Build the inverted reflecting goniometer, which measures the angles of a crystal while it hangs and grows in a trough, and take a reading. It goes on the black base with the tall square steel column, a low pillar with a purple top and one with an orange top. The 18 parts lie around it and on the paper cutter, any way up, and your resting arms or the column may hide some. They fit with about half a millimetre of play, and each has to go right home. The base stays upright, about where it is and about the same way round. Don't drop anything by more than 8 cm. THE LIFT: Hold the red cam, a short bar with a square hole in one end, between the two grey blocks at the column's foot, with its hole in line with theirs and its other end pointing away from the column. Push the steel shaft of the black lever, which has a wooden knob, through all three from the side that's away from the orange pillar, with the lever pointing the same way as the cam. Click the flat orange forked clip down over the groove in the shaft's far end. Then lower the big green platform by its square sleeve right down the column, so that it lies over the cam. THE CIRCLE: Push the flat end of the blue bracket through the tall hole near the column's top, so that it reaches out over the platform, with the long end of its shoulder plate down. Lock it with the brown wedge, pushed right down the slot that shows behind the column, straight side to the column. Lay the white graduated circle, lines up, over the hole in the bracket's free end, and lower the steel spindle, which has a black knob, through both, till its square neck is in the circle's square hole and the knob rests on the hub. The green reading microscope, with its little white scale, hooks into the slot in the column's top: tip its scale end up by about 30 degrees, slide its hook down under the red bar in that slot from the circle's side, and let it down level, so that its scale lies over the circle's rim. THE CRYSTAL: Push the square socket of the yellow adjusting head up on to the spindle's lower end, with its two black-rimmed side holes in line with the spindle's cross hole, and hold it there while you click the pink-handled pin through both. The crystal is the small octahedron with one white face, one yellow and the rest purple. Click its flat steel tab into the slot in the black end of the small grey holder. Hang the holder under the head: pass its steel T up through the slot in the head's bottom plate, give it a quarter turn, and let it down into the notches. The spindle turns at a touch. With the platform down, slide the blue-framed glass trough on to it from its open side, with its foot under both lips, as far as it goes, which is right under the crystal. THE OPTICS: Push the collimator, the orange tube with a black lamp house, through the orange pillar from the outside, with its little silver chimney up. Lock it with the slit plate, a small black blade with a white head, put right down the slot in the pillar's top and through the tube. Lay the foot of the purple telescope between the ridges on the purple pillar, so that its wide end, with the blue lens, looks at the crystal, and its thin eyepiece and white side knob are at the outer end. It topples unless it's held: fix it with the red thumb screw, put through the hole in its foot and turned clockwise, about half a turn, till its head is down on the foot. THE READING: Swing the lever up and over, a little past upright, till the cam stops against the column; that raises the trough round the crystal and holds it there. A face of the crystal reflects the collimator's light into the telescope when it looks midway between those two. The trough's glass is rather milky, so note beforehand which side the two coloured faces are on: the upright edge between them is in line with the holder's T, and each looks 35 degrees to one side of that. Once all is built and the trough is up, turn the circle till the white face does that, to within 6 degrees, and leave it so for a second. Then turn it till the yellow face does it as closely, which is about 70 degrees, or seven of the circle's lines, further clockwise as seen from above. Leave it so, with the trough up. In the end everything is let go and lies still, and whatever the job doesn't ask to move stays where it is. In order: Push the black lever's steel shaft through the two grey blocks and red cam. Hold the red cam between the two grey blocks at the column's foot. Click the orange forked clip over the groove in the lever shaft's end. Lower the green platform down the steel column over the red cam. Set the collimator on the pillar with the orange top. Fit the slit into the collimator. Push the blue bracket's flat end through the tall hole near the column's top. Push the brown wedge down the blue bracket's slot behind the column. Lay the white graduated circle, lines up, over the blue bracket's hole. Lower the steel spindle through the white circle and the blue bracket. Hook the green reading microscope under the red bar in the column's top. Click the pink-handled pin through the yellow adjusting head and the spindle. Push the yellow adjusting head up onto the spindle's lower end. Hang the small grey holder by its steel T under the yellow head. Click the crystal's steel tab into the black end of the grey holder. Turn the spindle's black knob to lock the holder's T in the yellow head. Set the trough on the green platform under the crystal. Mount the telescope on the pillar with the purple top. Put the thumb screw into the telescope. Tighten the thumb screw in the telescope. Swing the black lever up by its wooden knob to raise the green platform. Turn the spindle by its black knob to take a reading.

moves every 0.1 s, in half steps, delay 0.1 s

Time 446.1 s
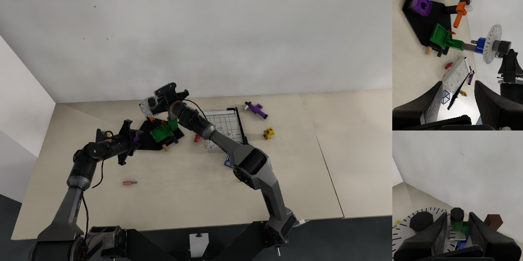C559 R469689405450539577583497555029 L452692358543563565523423559044

R497488501
R499486502
R499488502
R499488502
R499488502
R499488502
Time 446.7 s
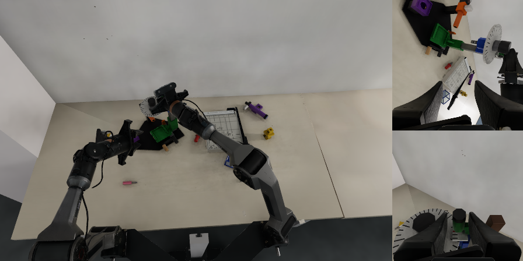C559 R469688404449539577583499556029 L452692358543563565523423559044

R499488502
R499488502
R500490500
R500490500
R499490502
R499492502
R502490501
R502492501
R500492500
R500492500
R500492500
R500492500
R502492501
R514484481 L472502492505500515500
R528474458 L444506485510500530500
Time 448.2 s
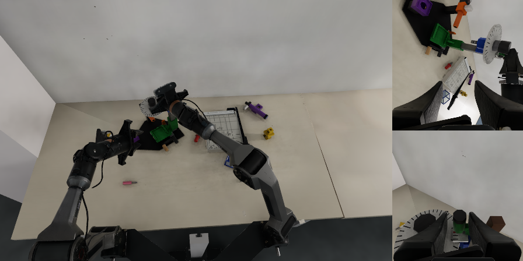C559 R469688404449538577583499556029 L452692358543563565524423559044

R514462438501494498500 L426508479513500541500
R491450427500488496500 L422510478513502543500
R480458436501486494500 L438508483509502536500
R472478434497482489500 L444506485508502533500
R466490433494480487500 L443506482506500532500
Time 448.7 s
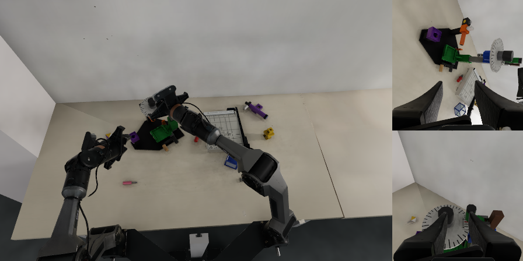C559 R468681392444539573579497562029 L439694354528566569543427553044

R460494427493476484500 L442506479505500534500
R455504424492474486500 L441506478504500535500
R456514426492472486500 L440506475504500535500
R457524432491474488500 L442504476504500535500
R459538440491474488500 L443504475503500534500
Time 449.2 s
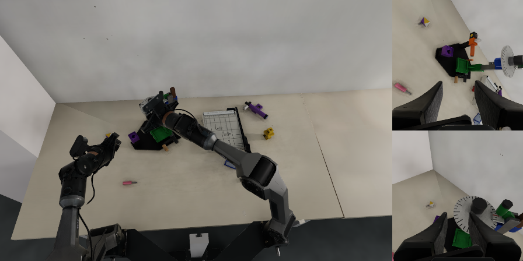C559 R459684377437550559566494575029 L428695349513569571559437550044

R459554445491476488500 L445504476502500536500
R458568449489476487500 L444504473502500536500
R471558463490484489500 L459502482501500526500
R474564461488484488500 L459500482501500526500
R474570454488482486500 L457498478499498528500
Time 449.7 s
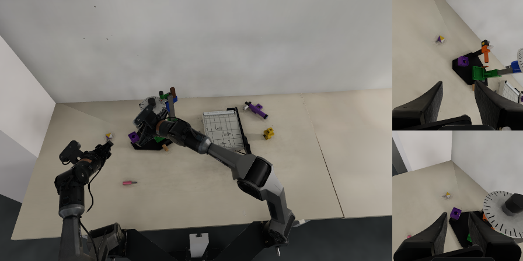C559 R452691369432555548554494584029 L420696344501570571570449550044

R469580446489478484500 L449500472499498532500
R477566458489484487500 L460500481500498523500
R478568456490482489500 L461500479499500525500
R476572455490480489500 L459500475498500527500
R471580447488478488500 L453498469496498533500
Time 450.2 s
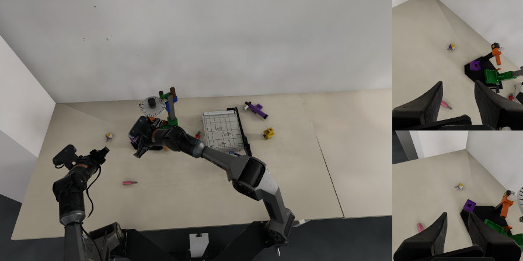C559 R448702361431563537543495590029 L413696339489570570578462550044

R478562459491484492500 L462498477496498526500
R478564459491482492500 L462498477496498526500
R478570459492480493500 L460500473495498527500
R474580454492476490500 L455500466493498531500
R481564463492482493500 L465498476494498525500
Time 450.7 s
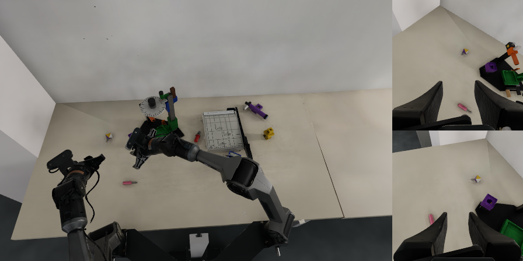C559 R443715352430568523529498596029 L405697333475570567583480551044

R481566465494482494500 L466496475494500525500
R481572465495482497500 L464498471493498526500
R479584461496478495500 L459498463490498532500
R485568470496484495500 L469498474493498524500
R487570471495484497500 L479496488496500514500
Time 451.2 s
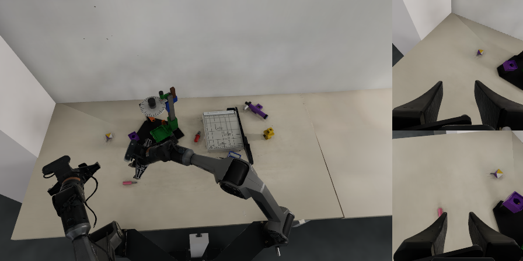C559 R439729346430571511516500599029 L399697327463568564585497552044

R487572471496484500500 L490494497500500507500
R485580470497482498500 L493496500
R490568475497486498500 L496496502
R492560479498488499500 L496496502
R494550482498490499500 L496496502
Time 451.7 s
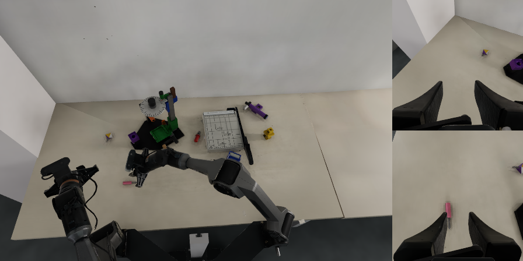C559 R436741342430571503506501600029 L398697326461567563586501552044

R496548484498492499500 L496496502
R498546485498494499500 L496496502
R499540486 L496496502
R499534486498496499500 L496496502
R500530488 L496496502
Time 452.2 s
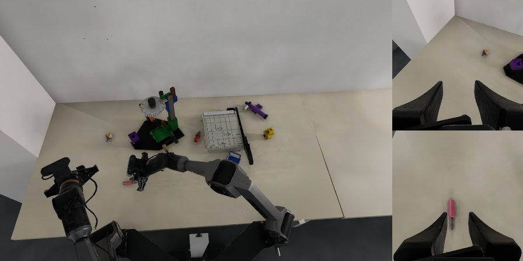C559 R436747340429571500501501600029 L398697326461567563586501552044

R500528488497496498500 L496496502
R500530488 L496496502
R500530488497496498500 L496496502
R499522490 L497498501
R501514491
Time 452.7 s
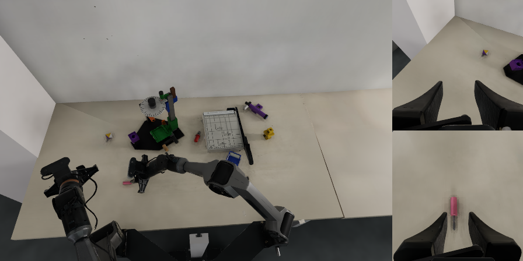C559 R435751339430571499499501600029 L398697326461567563586501552044

R500508493 L497498501
R500506493 L497496501
R500506493 L496496502
R500508493
R500506493
R500506493
R500508493
R500506493
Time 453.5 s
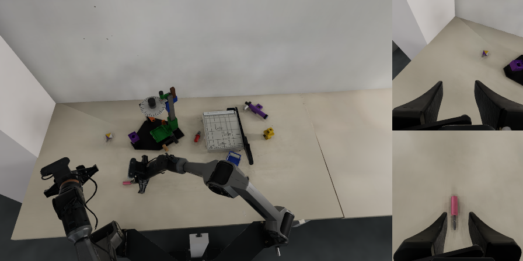C559 R435751339430571499499501600029 L398696326461566564585501552044

R500506493
R500506493
R500508493
R500508493
R489518491497496501500
R480526490
R475528487498494499500
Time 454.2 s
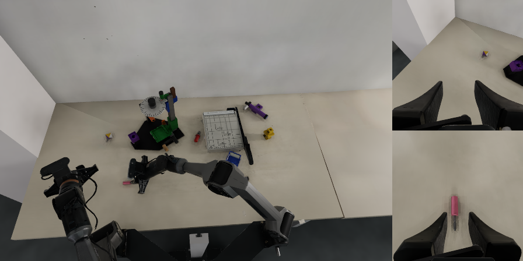C559 R434754339430571498499501600029 L398696326461566564585500552044

R482518487497494498500
R486514489
R486514492
R486516492
R486516492
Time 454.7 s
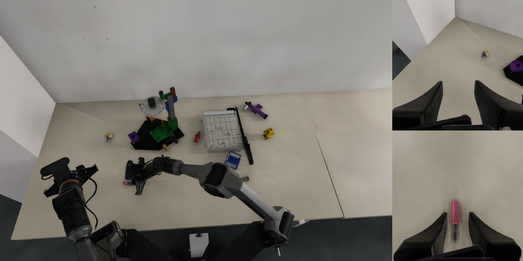C559 R430757338430571497497501600029 L398696326461566564585500552044

R488516493
R488516493
R491512492
R496508491
R500504493
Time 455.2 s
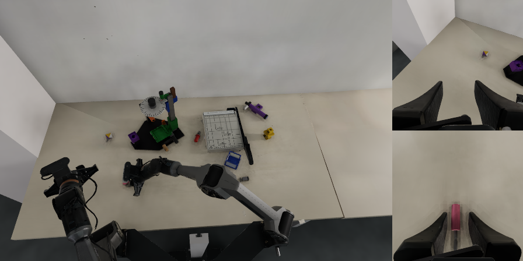C559 R428759338430571496497502600029 L398696326461566564585500552044

R500502493
R500502493
R500502493
R501502494
R501502494
R500502496
R501502494
R501502494
R501502494
R500502496
R501502494
R500502493
R501504491
R501504491
R501504491
R501504491
R501504494
R502504497
R502504497
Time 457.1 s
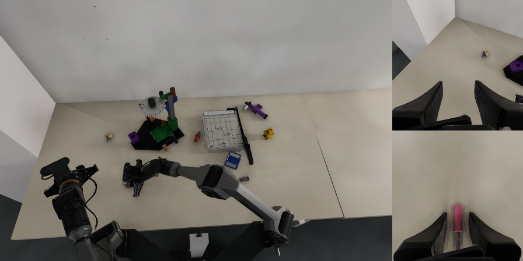C559 R428759337430571496496502600029 L398696326461566564585500552044

R501502498
hold
hold
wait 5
R501500503500500500471
R501500503500502500471
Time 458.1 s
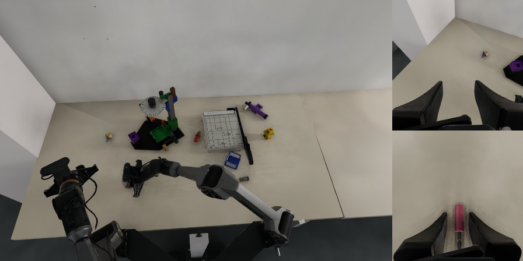C559 R428760337430572495496503600016 L398696326461566564585500552044

R501500503500502500485
R501500503500500500489
R501500503502500501489
R501500503502500501489
hold
hold
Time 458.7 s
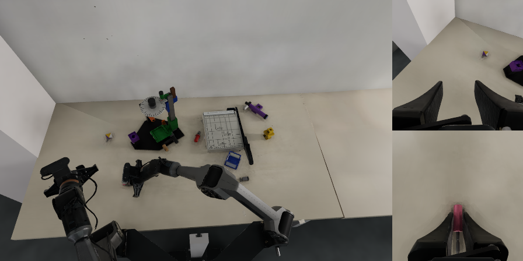C559 R428759337430572495496503600012 L398696326461566564585500552044

hold
hold
R502480501 L505496522502512508500
R502458501 L511492544505524519500
R510432506504500500490 L516492554506530525493
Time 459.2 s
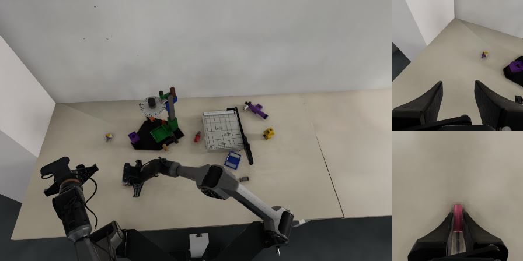C559 R428759337430572495496503600012 L398695329462564567588502548044

R517408510508496502490 L519494554506530525493
R520408510509494501490 L516498543504526521500
R528412512512494500490 L521500539503524518500
R537416516514494499490 L524500538503524518500
R543418517517492499490 L528500538506526518500
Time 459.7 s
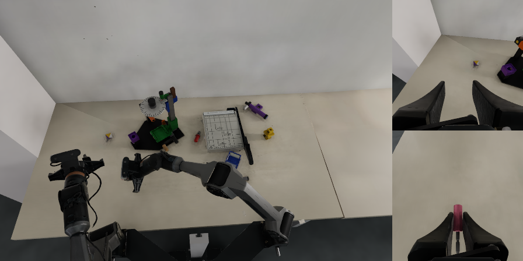C559 R432742339430571498492496600012 L402694339467556576594514531038

R529440513512494500490 L519502526504518512500
R533440511514492499490 L525500524503518514492
R541436509517492499490 L532500529504520512492
R552426511520490498490 L536500533505524515500
R536440510514492499490 L526502523503518511500
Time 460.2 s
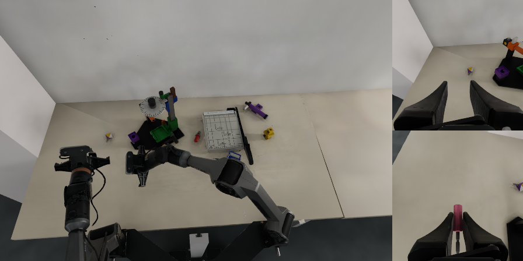C559 R439730341430571501488487598012 L407692345473549583596522519030

R539440509516492500490 L529502522504518512500
R549440509517492499490 L537502525504522512500
R559432508520492498490 L545502530506526513500
R542446507514494499490 L532502520505518510500
R545446506517494499490 L535502519505520510494
